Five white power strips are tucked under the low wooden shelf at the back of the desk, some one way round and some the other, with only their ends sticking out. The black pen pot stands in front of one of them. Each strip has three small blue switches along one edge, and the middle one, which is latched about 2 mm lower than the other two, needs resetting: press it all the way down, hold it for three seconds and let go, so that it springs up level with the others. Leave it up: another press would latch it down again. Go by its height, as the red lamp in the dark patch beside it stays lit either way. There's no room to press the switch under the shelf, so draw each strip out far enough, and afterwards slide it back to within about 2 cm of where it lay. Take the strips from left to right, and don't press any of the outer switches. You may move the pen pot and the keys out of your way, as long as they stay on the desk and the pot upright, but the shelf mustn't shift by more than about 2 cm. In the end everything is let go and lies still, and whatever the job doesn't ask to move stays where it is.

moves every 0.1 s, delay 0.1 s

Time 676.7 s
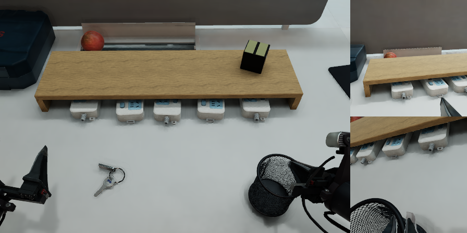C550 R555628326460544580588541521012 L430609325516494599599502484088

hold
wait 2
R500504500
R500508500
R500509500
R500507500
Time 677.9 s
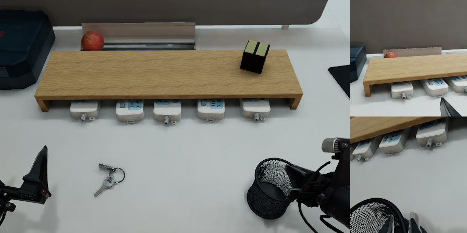C550 R555631326460543581588541522035 L430609325516494599599502484088

hold
R500502499
hold
hold
hold
hold
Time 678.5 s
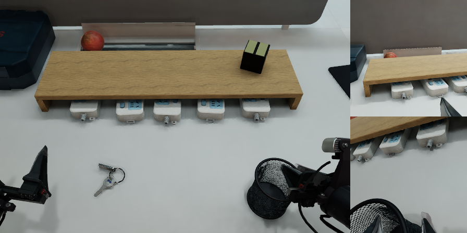C550 R555632326460544581588541522039 L430609325516494599599502484088

hold
hold
R501492498 L502506509494499500500
R502485496 L503513518488498501500
R502476499 L505518533480495502500
R502474502 L507521545475493502500
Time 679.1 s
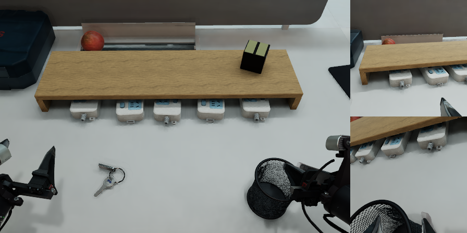C550 R556627325460544581588542521039 L431617332514514598599501485088

R501482507494500495540 L507524552472491502500
R500492510487501490540 L507527552471491501500
R501498513482503484534 L506531550469491501500
R503498514480504482515 L507536547466492502500
R504498514479504481505 L506533540469493502500
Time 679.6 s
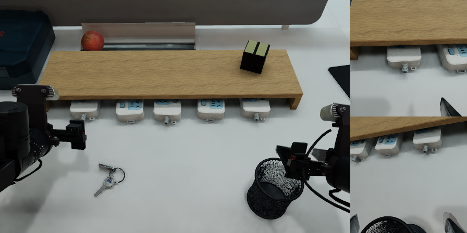C550 R555620331471565570595530512087 L436631358503561579600500497088

R504499513479505481500 L505529532473493502500
R504499511481504482500 L503522521480495501500
R505500508483504484500 L501516513485496501500
R505500504487504489500 L500508504491498500500
R504500502491503492500 L499502499496498500500
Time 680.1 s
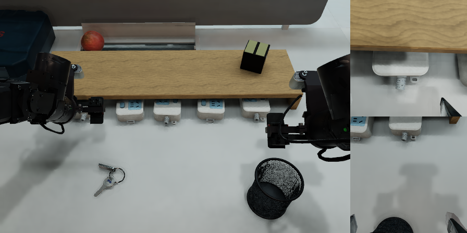C550 R556618337494587550600506503087 L438640370497582557600501503088

R503500500495502496500 L499500498
R503500499498501498500
R502500498
R502499499
R502499499
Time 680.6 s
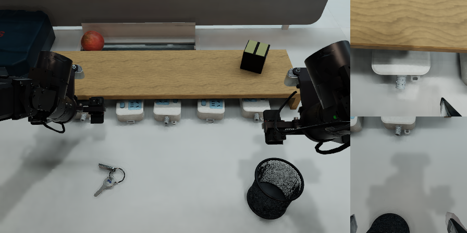C550 R556619337497589546600502502087 L438640369497583556600501504088

R502499499
hold
hold
hold
L502502508
L505505516
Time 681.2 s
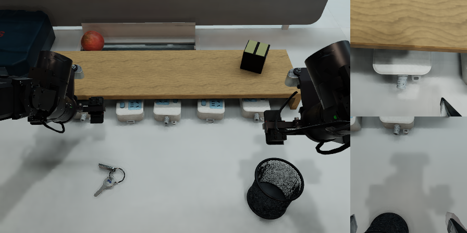C550 R556618337498589546600502501087 L438640370497583556600501504088

L503515523
L501522527
L500520524
L500513519
L501505511502501499474
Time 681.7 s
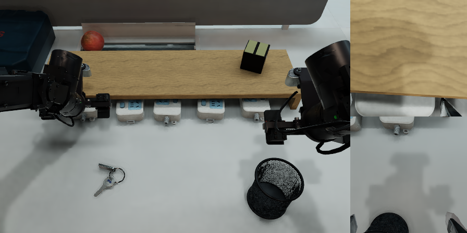C550 R556618337498589546600502501087 L438649380496583555600502505088

L501501505501501499474
L501500502501501500486
L500500501500501500494
L500500501500501500494
L500500501500501500493
L501500493
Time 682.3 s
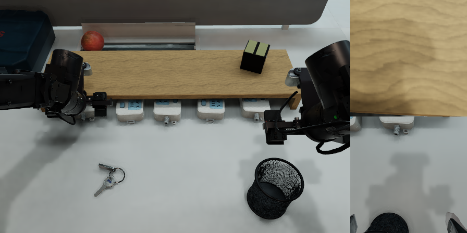C550 R556618337498589546600502501087 L438649381496583556600501505070

L501500485500500500504
L501500470
L501500459500500500490
L501500457
L501500461501499500504
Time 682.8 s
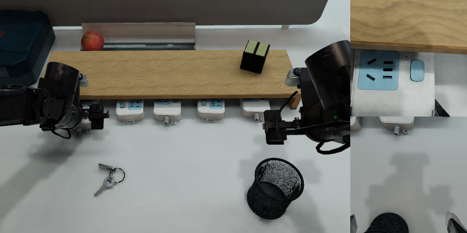C550 R556618337498589546600502501087 L438649367497583556600502504070

L500499472
L499499482501499500490
L500499492
L500498498501499500504
hold
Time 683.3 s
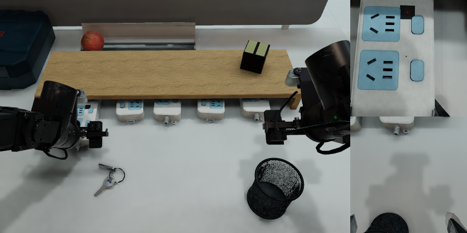C550 R556618337498589546600502501087 L439649359497583556600501504070

L499498500
L499498500
L499498500
L499498500501499500490
hold
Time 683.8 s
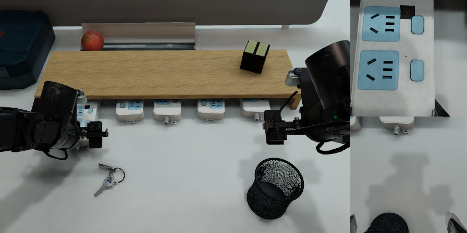C550 R556618337498589546600502501087 L439649358496583556600501504070

L499499501501500500504
L499499502
L500499502
L501499501
L501499501
L500499502
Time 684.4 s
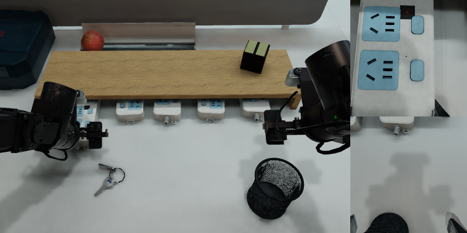C550 R556618337498589546600502501087 L439649358496583556600501505070

hold
L500499501500500500514
L501499500500500500514
L501501499499500500509
L500504497
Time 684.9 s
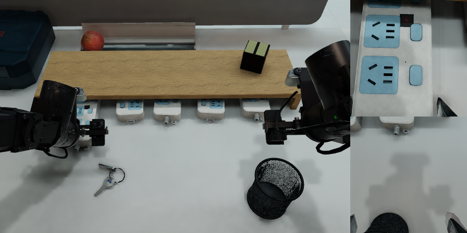C550 R556618337498589546600502501087 L439648360496581558600501505082

L499504497
L500504496
L500494497
L500483498
L501477503
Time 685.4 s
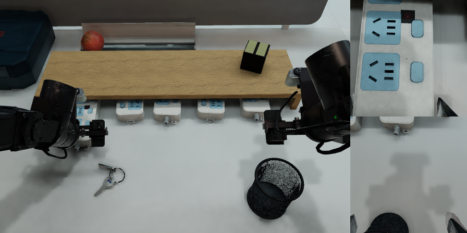C550 R556618337498589546600502501087 L439646359496583556600502505082

L502478507
L505488518499500500460
L508494528499500500460
L509502533499501500460
L508505533499501500460
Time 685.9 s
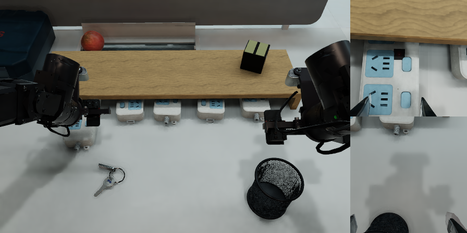C550 R556618337498589546600502501087 L442640370496582557600501505037

L506508524499500500464
L503509514499500500480
L501509506
L501508503
L500507502
